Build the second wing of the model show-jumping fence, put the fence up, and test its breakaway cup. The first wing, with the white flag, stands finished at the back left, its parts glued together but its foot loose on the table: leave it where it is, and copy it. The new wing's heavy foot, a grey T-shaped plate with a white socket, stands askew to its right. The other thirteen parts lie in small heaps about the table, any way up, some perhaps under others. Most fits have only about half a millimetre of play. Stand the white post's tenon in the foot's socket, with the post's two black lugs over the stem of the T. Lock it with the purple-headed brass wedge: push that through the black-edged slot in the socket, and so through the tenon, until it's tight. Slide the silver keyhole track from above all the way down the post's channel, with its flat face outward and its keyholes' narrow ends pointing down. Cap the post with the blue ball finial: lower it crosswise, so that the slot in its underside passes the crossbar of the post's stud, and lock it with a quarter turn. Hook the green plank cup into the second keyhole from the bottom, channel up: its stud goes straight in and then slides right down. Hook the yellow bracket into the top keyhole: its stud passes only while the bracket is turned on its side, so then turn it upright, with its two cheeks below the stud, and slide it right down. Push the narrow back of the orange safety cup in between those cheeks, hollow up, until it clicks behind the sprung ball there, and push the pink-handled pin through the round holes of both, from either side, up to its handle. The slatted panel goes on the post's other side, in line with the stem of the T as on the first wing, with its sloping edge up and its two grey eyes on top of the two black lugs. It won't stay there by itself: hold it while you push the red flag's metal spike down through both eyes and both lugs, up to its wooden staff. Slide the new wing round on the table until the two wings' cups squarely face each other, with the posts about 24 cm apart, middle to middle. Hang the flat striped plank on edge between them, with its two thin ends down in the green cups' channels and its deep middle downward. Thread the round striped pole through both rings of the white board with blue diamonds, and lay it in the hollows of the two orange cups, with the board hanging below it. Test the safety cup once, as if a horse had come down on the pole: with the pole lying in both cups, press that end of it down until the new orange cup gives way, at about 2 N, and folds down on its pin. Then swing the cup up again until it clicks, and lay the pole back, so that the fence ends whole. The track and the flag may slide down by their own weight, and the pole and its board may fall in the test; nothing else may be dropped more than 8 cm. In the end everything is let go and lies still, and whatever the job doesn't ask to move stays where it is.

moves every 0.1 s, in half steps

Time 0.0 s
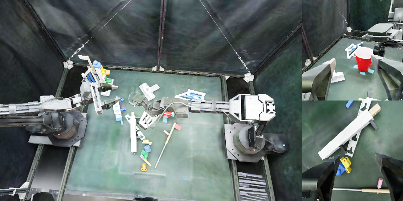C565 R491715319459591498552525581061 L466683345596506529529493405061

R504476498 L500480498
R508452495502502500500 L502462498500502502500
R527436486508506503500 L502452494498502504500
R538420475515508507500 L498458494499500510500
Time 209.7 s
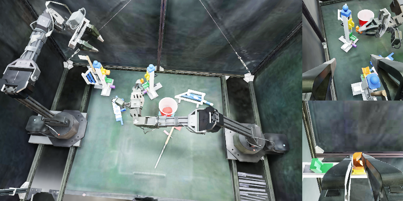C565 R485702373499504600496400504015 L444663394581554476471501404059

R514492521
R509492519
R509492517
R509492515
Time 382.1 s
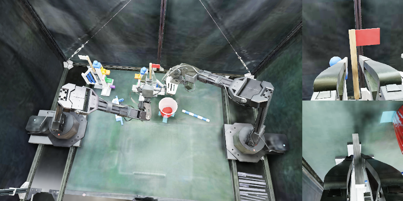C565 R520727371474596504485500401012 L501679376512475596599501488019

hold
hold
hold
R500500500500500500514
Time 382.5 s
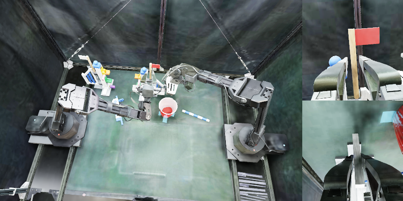C565 R520727371474596504485500401012 L501680376513475596599501487019

R500500500500500500514
R500500500500500500511
hold
hold
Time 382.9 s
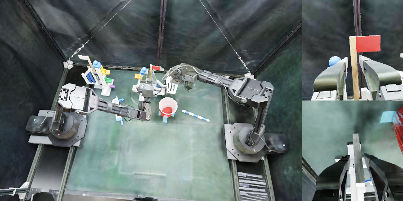C565 R520727371474596504485500401024 L501679376513475596599501487019

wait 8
R502494500 L500502494
R504490500 L499504488
R506478498 L498506478
R506466500 L498510468
R506454500 L499512458
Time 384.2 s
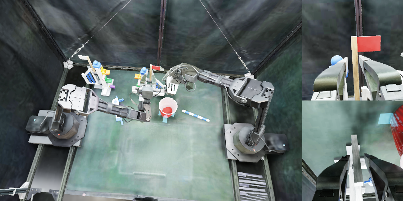C565 R521726370475597503486499401024 L500679373512475596599500488019

R508448501 L499514458
R508428503 L487520455492498503500
R512414505 L477522452486496503500
R511424507 L479518459486498503500
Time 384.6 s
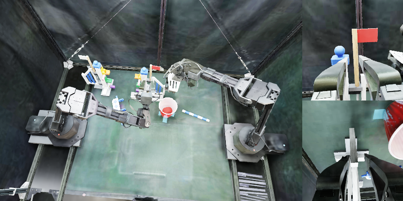C565 R522716369475597503487499401024 L498682367511479597599500489019

R513424507502502504537 L466524474478496502535
R515422507502504502537 L453538483468494500535
R510438505502504502524 L441552486460492501522
R507462508502502504506 L438558480458492501500
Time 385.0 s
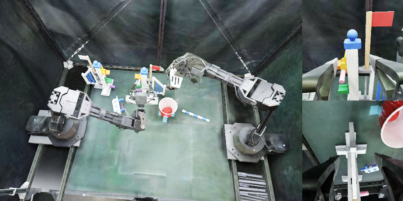C565 R523708369475597502486499401060 L490689365506498600600498494053

R505480508 L438560476458492501500
R505484508 L438564474458492499500
R505484508 L456544479472494500500
R504484506 L456542477474494500500
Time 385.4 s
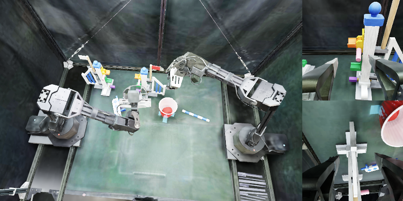C565 R524707369474597503486499401060 L481698362501519598600497500053

R504488506 L450550473470494500500
R500492502 L458540477476494500500
R500496502 L458542473474494500500
L450550467470492498500
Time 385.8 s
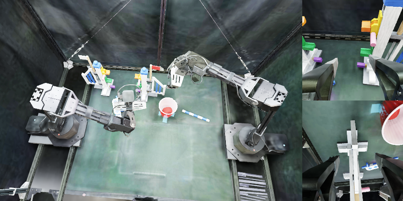C565 R524705370474596503485499401060 L474705359496534594600496506053

L458542471474494500500
L456544467474494500500
L449552464470492498500
L456544467476492500500
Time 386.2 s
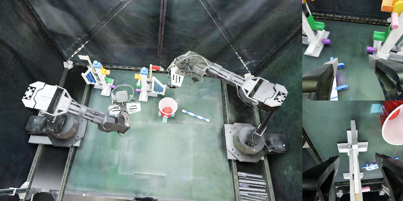C565 R524705370474596503485500401060 L466712354492550586599495512053

L453546465474492500500
L449550460472490498500
L455546463476492500500
L460548471478492500500
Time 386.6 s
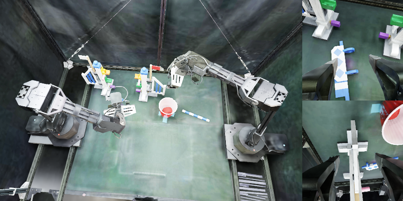C565 R524705370474596503485500401060 L459720349489562577598495519053

L460552477480492499500
L461552481482492499500
L465546484484494501500
L475532490490496503500
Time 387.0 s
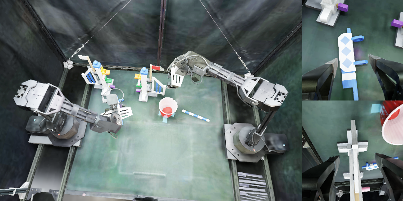C565 R524705370474596503485500401060 L454727345487570570597495522053

L480526501496496502500
L482526507
L485528509
L485528509498500506500
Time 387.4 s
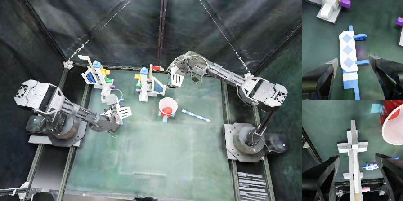C565 R524705370474596503485500401060 L453730346488571569597494524053

L485526509498500506500
L483526511500498506500
L483528509501498508500
L485524509501498508500
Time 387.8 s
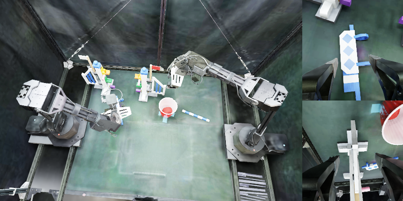C565 R524705370474596503485500401060 L453732347488572569597494524053

L486518505501500508500
L486514503500500506500
L484512503500500506500
L486512501500500506500
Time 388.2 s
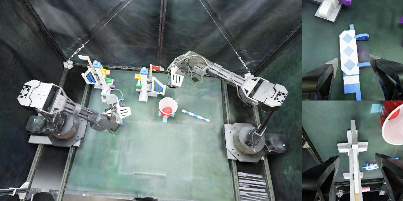C565 R524705370473596504485500401060 L453733347487572569597494524053

L486512501501500508500
L490508501
L494504500
L494502500
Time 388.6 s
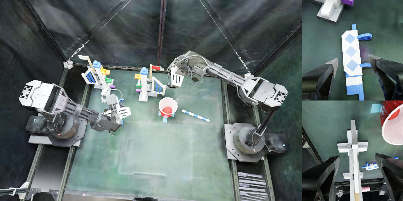C565 R524705370473596504485500401060 L451734348486571569597496524053

hold
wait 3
L499508508
L495518516
L494526527
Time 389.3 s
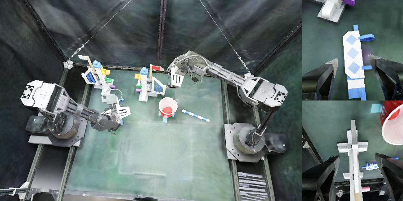C565 R524705370473596504485500401060 L450736349485571569597498524053

L494530530
L494532532
L494532532
L496526524
